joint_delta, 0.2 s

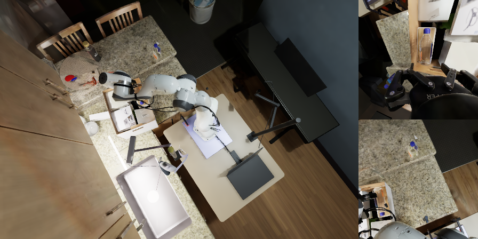R joints 36 17 6 -94 -18 102 58, 502 347 325, 7 -31 -95, 18 94 -29, 88. Camera -165 346 1631, 19 -13 -97, -55 -83 0

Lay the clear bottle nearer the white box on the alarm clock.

R498509503519513477483499
